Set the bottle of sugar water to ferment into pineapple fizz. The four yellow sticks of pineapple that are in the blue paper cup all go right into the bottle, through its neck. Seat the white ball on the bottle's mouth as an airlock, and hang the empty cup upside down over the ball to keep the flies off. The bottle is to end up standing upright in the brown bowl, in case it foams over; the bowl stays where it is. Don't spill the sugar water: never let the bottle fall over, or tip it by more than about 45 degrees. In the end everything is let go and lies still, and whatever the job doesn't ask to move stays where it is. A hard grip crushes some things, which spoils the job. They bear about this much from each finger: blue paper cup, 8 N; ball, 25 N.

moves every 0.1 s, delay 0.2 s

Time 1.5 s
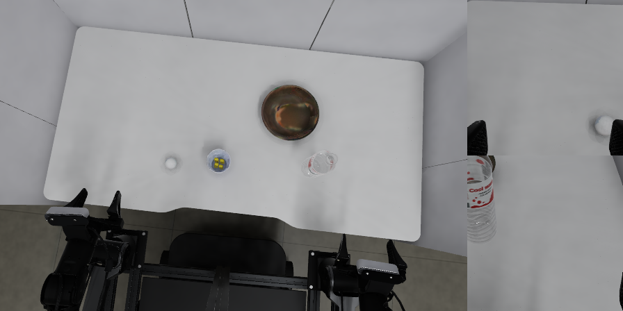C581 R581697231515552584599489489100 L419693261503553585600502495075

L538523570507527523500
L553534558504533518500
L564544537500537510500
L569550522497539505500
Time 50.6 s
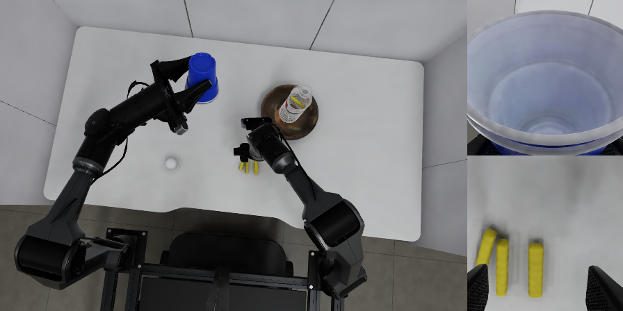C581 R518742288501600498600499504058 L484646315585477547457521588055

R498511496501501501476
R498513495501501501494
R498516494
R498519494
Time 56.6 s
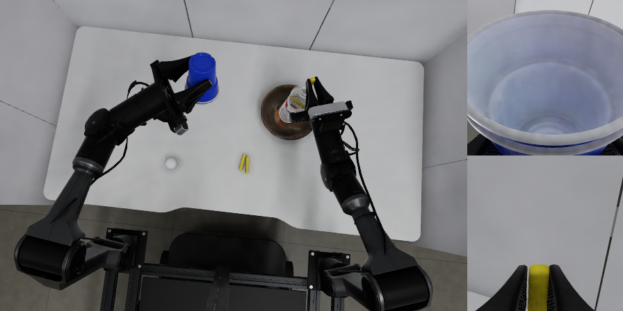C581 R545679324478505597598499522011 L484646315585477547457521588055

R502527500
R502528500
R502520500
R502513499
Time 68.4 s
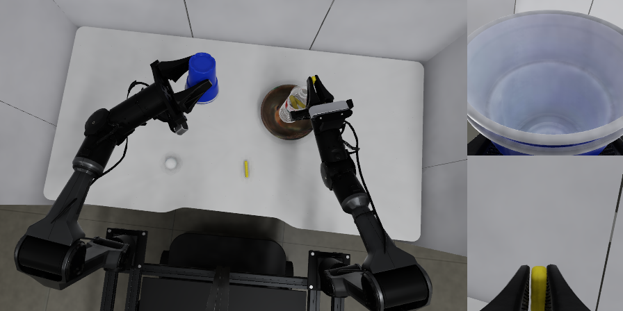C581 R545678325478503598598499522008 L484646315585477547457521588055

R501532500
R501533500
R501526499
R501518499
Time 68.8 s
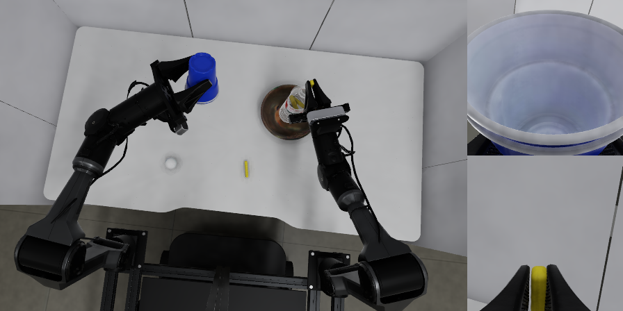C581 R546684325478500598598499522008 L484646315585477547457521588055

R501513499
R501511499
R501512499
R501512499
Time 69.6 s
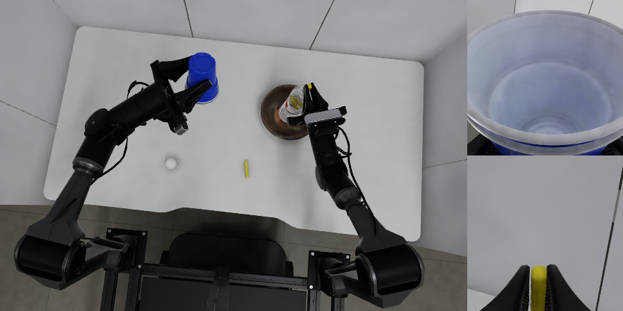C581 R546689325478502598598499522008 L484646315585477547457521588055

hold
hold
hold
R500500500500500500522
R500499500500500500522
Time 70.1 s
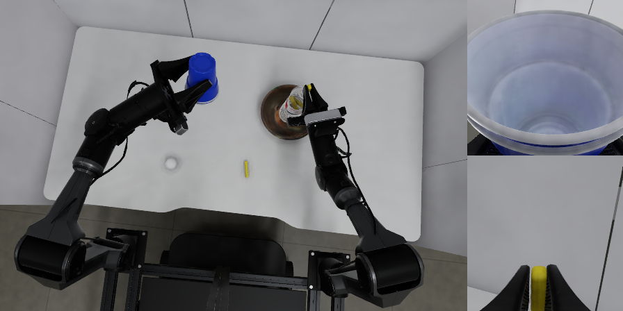C581 R546690325478502598598499522008 L484646315585477547457521588055

R501498495500500500513
R502497490
R496483483500498503516
R490467478500497505516
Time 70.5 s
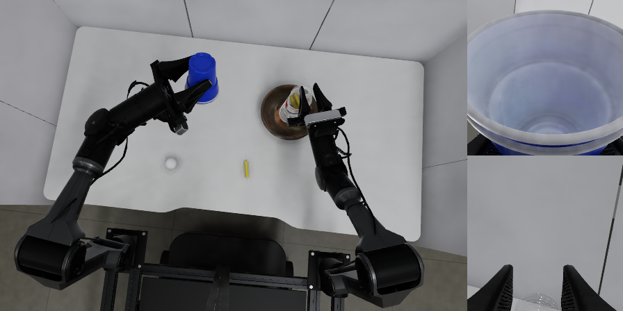C581 R546690324478503598598499522028 L484646315585477547457521588055

R468459494492493510509
R449461512485489513500
R440488517474489512500
R441514512467491509500
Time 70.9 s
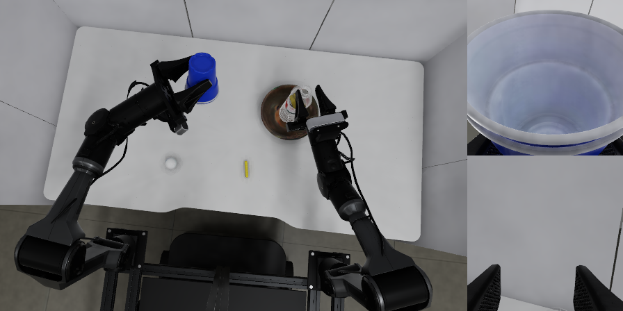C581 R541681321474504597597507525043 L484646315585477547457521588055

R447548501461493503500
R453566492459495501500
R461574481459497498500
R467575475460499495500
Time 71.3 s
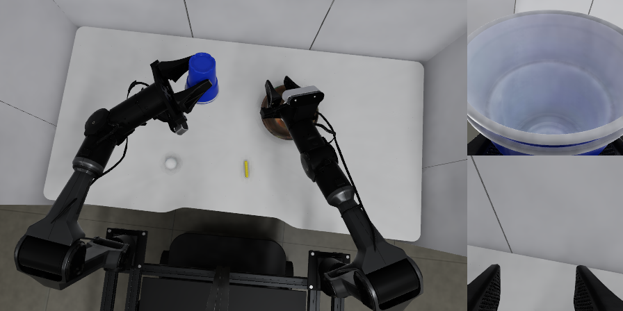C581 R523686325464534587593525528043 L484646315585477547457521588055

R474572467461499491500
R478569462462500490500
R483565455462501488500
R486561450463502487500
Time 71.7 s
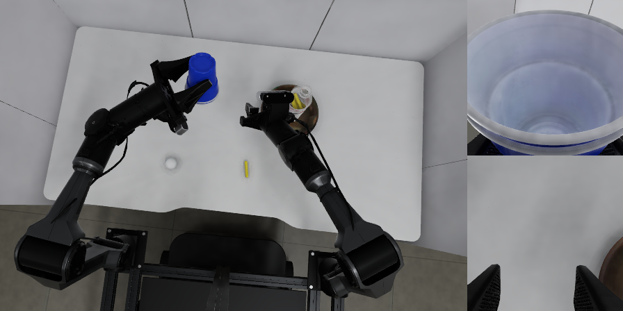C581 R513711316467571562594530516043 L484646315585477547457521588055

R492554445464504484500
R496548442465504483500
R500538443467505482500
R505530446470504481500
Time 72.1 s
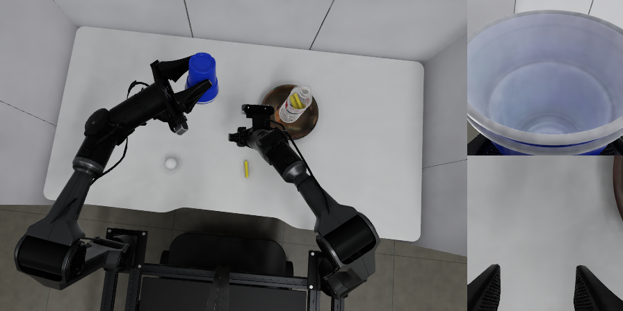C581 R509732300482594528598518503043 L484646315585477547457521588055

R504515463480503487500
R502504480490501493500
R500498492496500497500
R499496496
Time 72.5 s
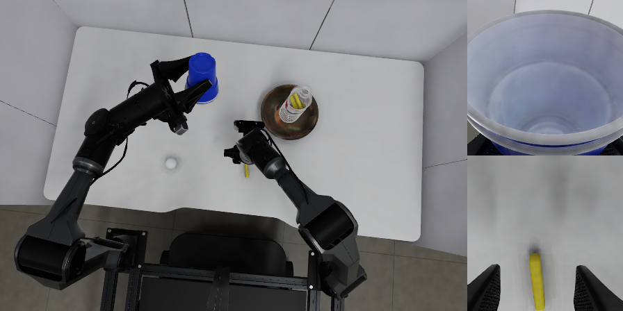C581 R511743286500600501600500496043 L484646315585477547457521588055

R500496497
R500497496
R500498497
R499498498
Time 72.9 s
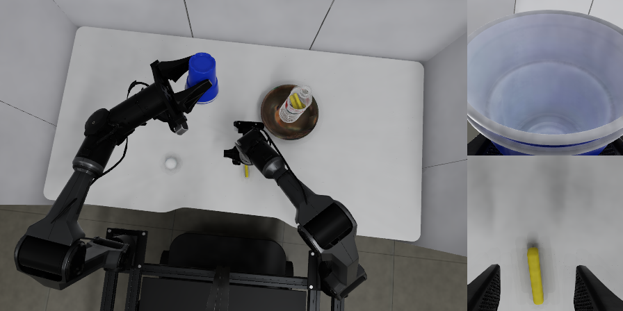C581 R511742285501600499600499496043 L484646315585477547457521588055

hold
hold
hold
hold
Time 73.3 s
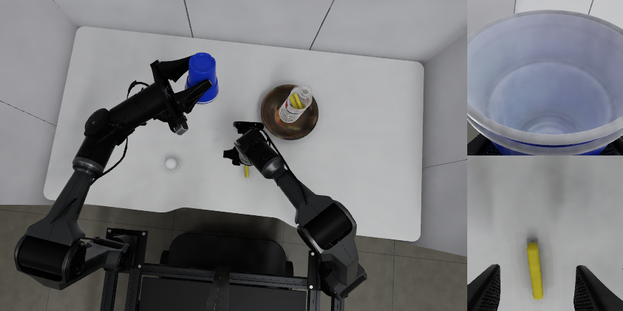C581 R511742285501600499600499496043 L484646315585477547457521588055

R498507498501497500474
R496513496501495501474
R496520494501493501485
R497525494501491500500
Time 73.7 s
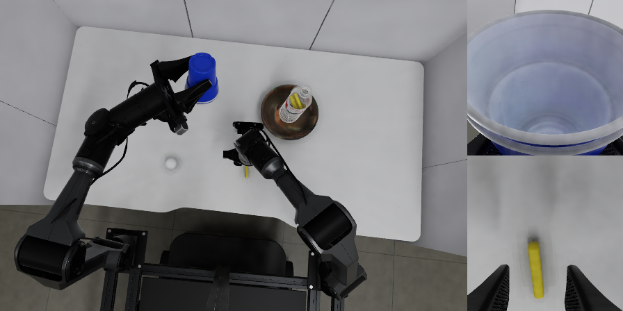C581 R510742284501600499600499497026 L484646315585477547457521588055

R498525496501493500500
R499523498500496500500
R500521500
R501520500
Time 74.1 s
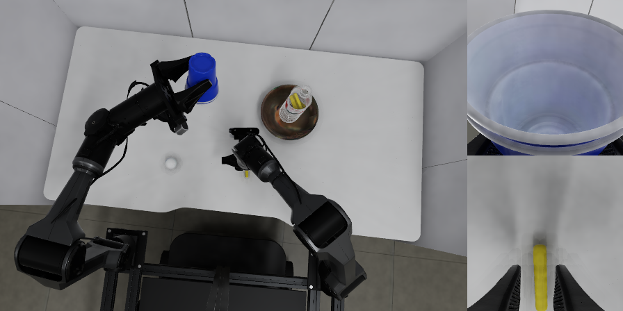C581 R509749282501600498600499503019 L484646315585477547457521588055

R501514500
R501509500
R501505500501499501487
R502504500501499501487
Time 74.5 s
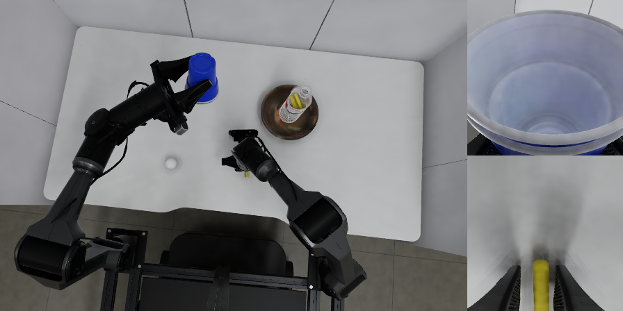C581 R509753282502600498600499504019 L484646315585477547457521588055

R502504500
R502503500
R501503500
R501502500
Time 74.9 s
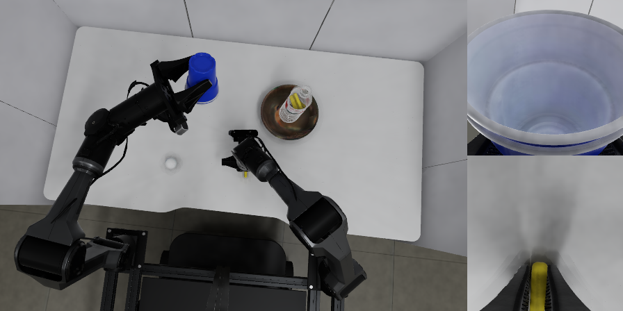C581 R509754282501600499600499504008 L484646315585477547457521588055

R502488501
R504474502
R511454517506499503500
R517437532512498507500
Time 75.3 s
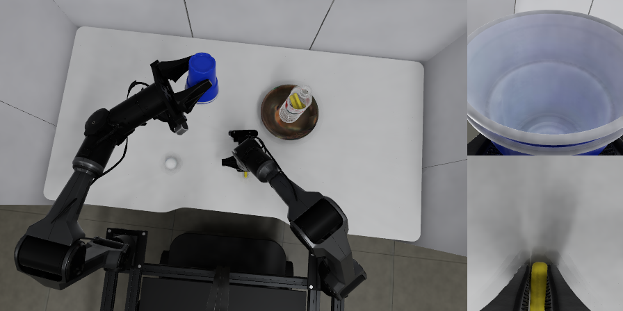C581 R509753282501600499600499506008 L484646315585477547457521588055

R525427545519497510500
R532424549522496510500
R538424546524495507500
R542425543525495505500
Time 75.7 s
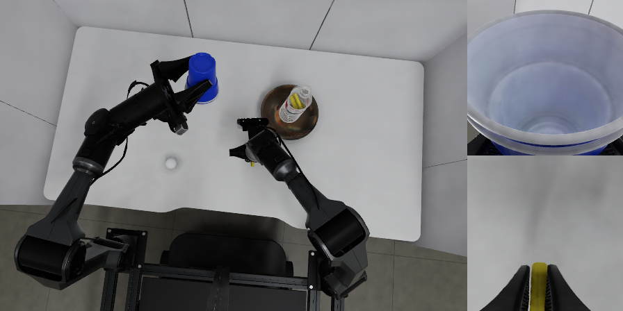C581 R515736291492599511599507508008 L484646315585477547457521588055

R545425536526496503500
R549424531527496501500
R551424525527497499500
R553424520527497497500
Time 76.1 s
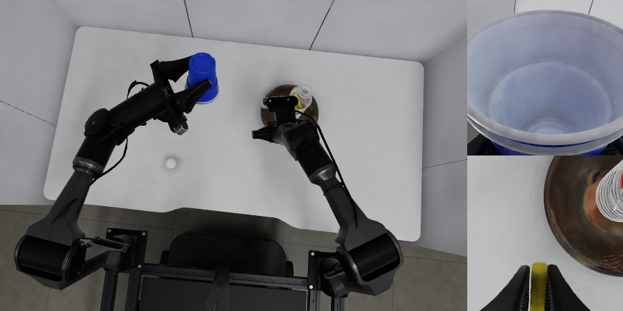C581 R528713305484592536598511515008 L484646315585477547457521588055

R549431513524498495500
R544438508522499494500
R527459504514500496500
R514477502508500497500
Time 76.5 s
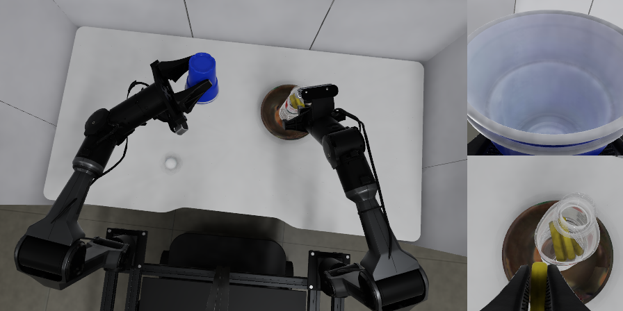C581 R543691311484579559598505520008 L484646315585477547457521588055

R506489501504500498500
R504491500
R504490500
R503490501
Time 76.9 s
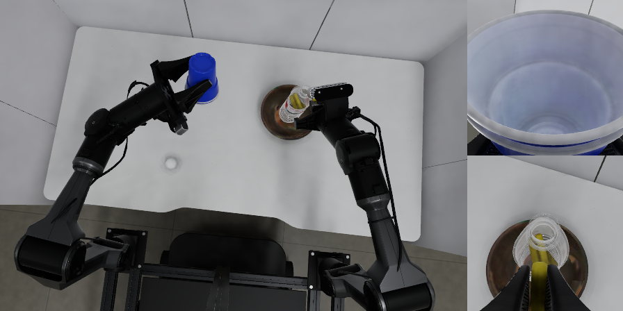C581 R548685312485575565598501521008 L484646315585477547457521588055

R503491501
R502494501
R501495501
R500496501
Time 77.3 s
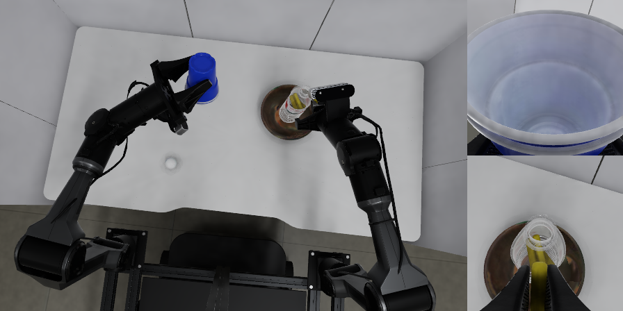C581 R548684312486574566598500521008 L484646315585477547457522588055

R500497501
R500498501
hold
hold
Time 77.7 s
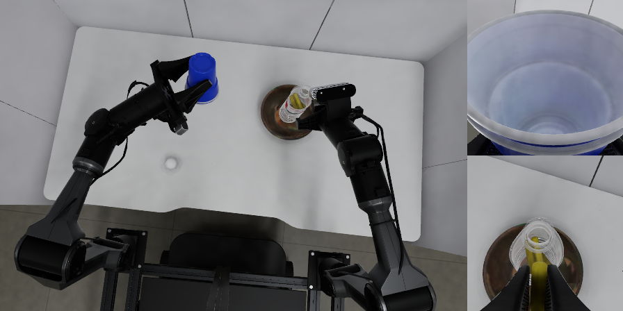C581 R549683312486573567598499521008 L484646315585477547457522588055

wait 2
R496502512508499503500
R492504525515499505500
R490505531522498506500
R489507531524498507500
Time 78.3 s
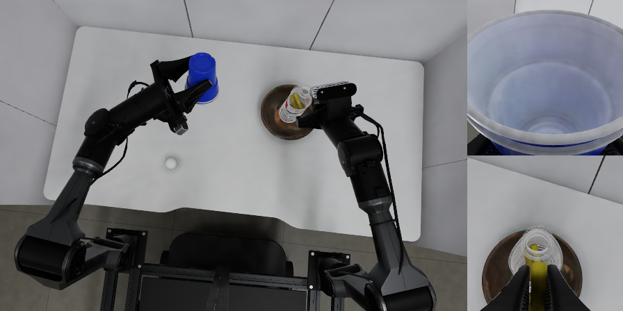C581 R548682314485569571598499521008 L484646315585477547457522588055

R491508526524499506500
R493506521525500506500
R497503513525501506500
R498500508525501506500
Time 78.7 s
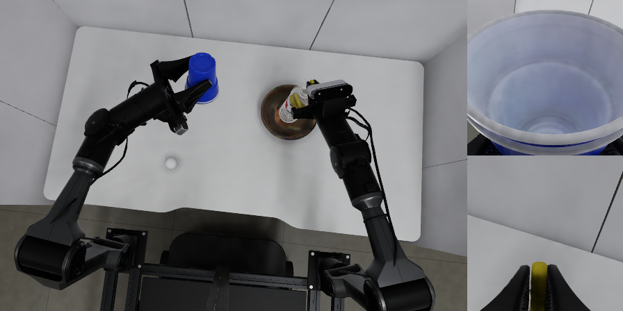C581 R545682324479545587597500523008 L484646315585477547457522588055

R501499500525501506500
R503499495525501505500
R503506494518501504500
R502514495511501502500
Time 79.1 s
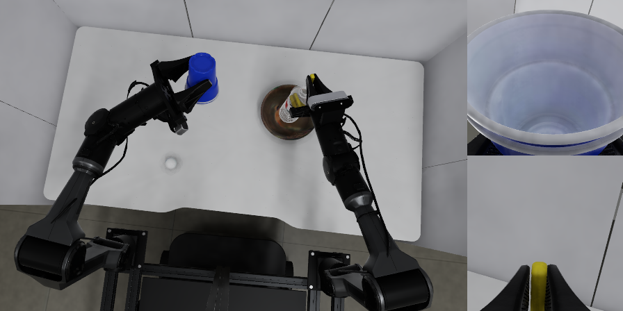C581 R545680326478515596598500522008 L484646315585477547457521588055

R501522497504500501500
R500527498
R500530499
R499532499
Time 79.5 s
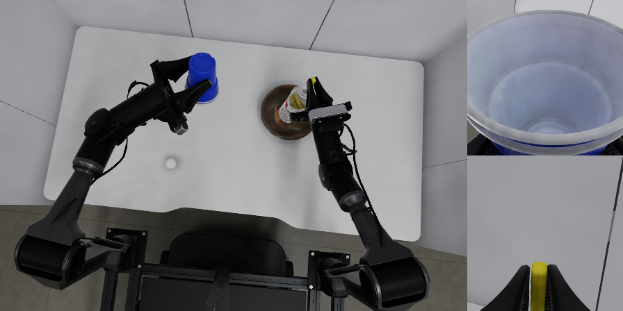C581 R546681325479500598598499521008 L484646315585477547457521588055

R499525499
R499518499
R500512499
R500511498
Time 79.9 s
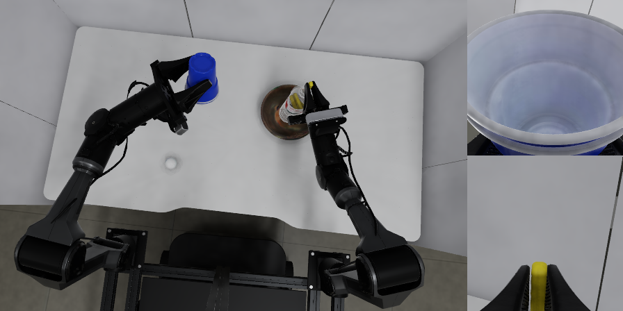C581 R546687325479499598598499521008 L484646315585477547457522588055

R500511498497500500500
R500512499497500500500
R500510499
R500507499
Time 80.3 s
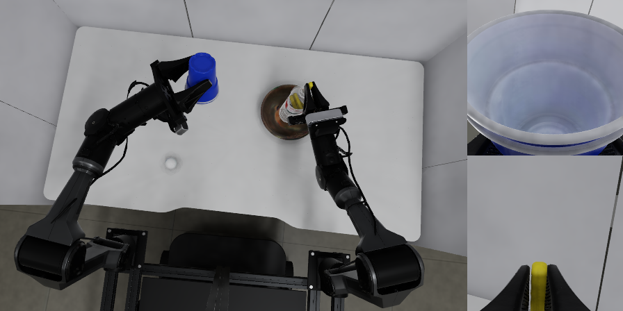C581 R546688325479500598598499521008 L484646315585477547457522588055

R500503499
hold
hold
hold
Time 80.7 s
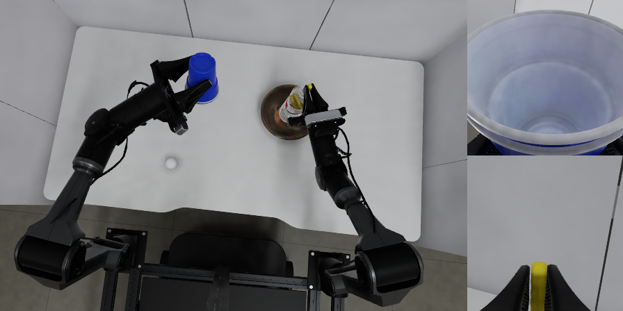C581 R546690325479502598598500521008 L484646315585477547457522588055

R499499500500500500522
R499499500500500500522
R501498495500500500513
R502497490
R494500473496497499540
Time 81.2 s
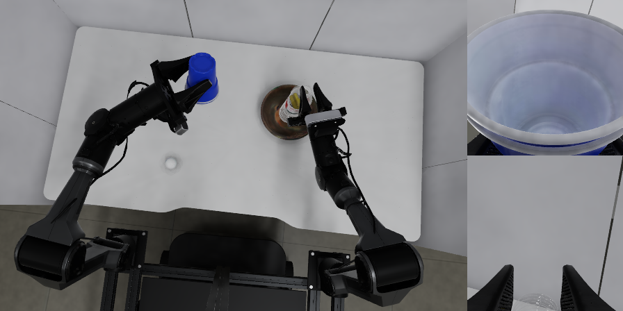C581 R546690325479502598598500521028 L484646315585477547457522588055

R486502457493494498540
R467521453484489496527
R451539455476484494508
R445550453471482491500
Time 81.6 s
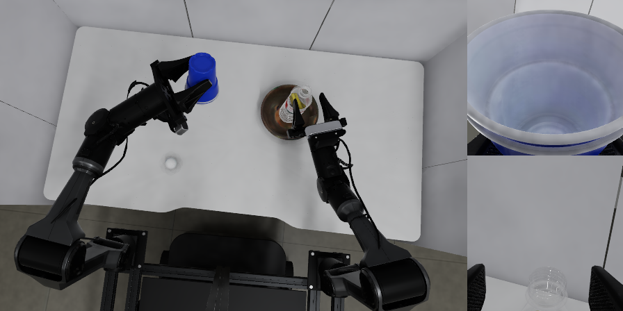C581 R544691315475507597597500525064 L484646315585477547457522588055

R446553449470481488500
R444550449470480486500
R441547451471480485500
R432537463474479484500
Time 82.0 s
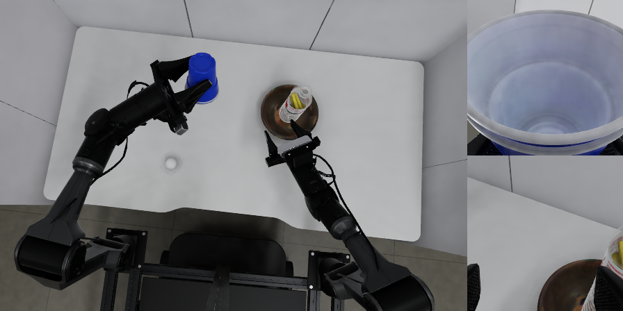C581 R524709297458543580589501546068 L484646315585477547457522588055

R424529474477479483500
R420523487481481485500
R418518495485484487500
R418517497488485488500
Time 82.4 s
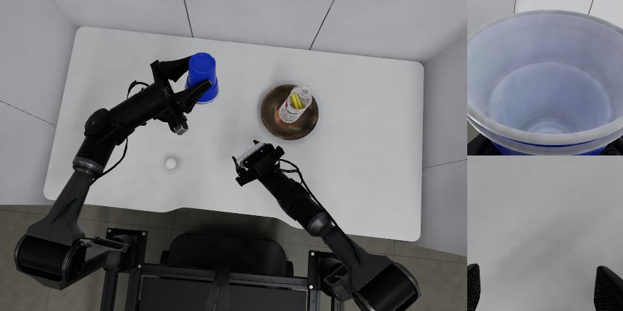C581 R503719288452567557577501564068 L484646315585477547457522588055

R418518495489486489500
R421522488491487489500
R423524482491487489500
R437523478493489490500
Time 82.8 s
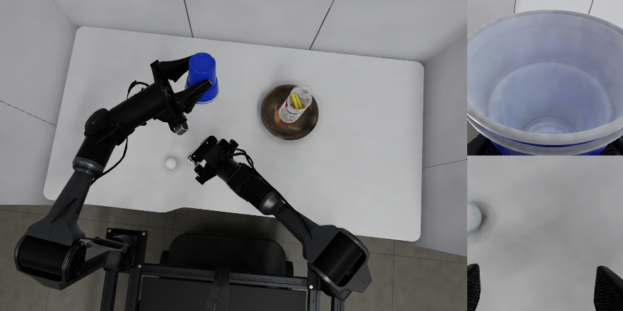C581 R475726287453579539564501577068 L484646315585477547457522588055

R450521477494490491500
R473511484496494494500
R489503492498497496500
R497498497
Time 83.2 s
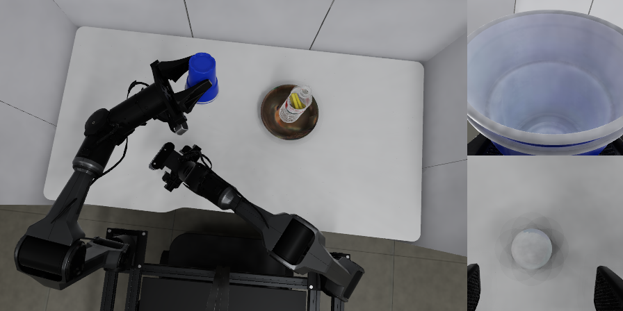C581 R453736279458587526553501585068 L484646315585477547457522588055

R499495499
R499496499
R500496499
R500497500
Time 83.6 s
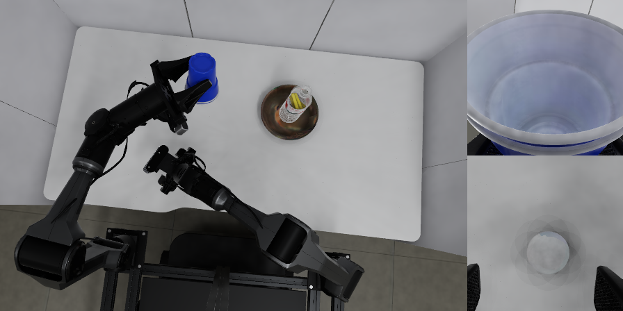C581 R452736278459588525553500585068 L484646315585477547457522588055

R500498500
hold
hold
hold
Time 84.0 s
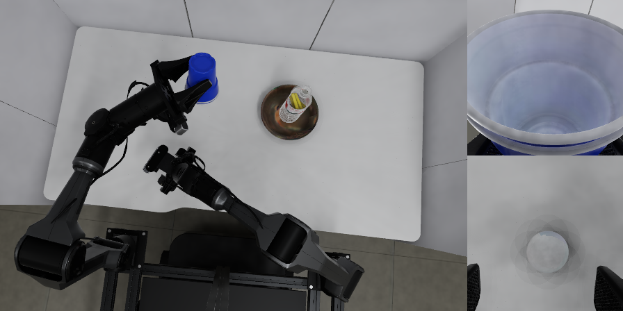C581 R452736279459588525553500585068 L484646315585477547457522588055

hold
R501512505500501500495
R501524509500502500495
R497531511501501501492
R494533512501501501492
R492529512501501501492
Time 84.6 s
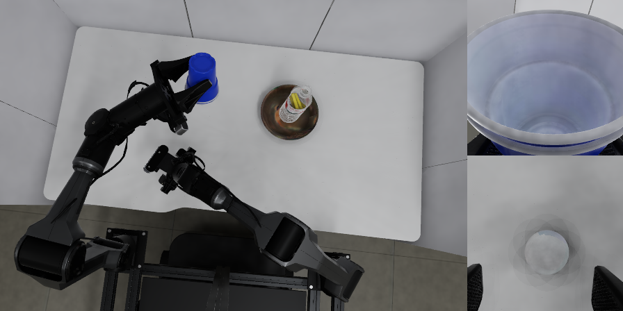C581 R452740279460588525553500585064 L484646315585477547457522588055

R489524511501501502494
R491513509501501502492
R494506507501501502492
R497501506501501502492
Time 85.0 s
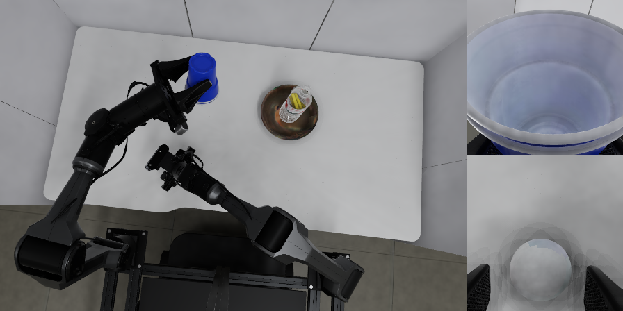C581 R450750281461589525553500585054 L484646315585477547457522588055

R498499505501501502492
R499499504501501502492
R499499504501501502492
R499499504501501502492
